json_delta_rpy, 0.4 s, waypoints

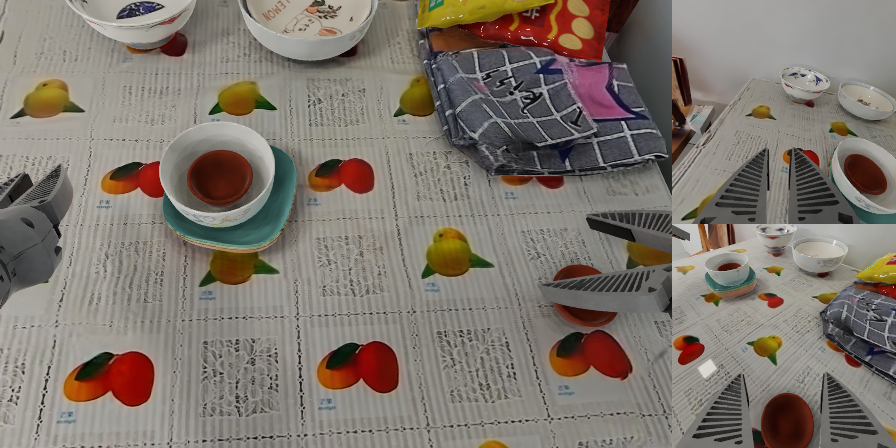R 505 -192 85, 45 48 -75, 72 -69 -1, 98. L 588 344 118, 83 4 -56, 15 -98 15, 27. Camera 265 110 574, 50 -9 -86, -7 -100 7

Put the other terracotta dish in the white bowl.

{"right": {"position": {"x": -26.0, "y": -33.8, "z": -12.9}, "rotation": {"roll": -2.8, "pitch": 2.2, "yaw": -0.5}, "grip": 0.83}}
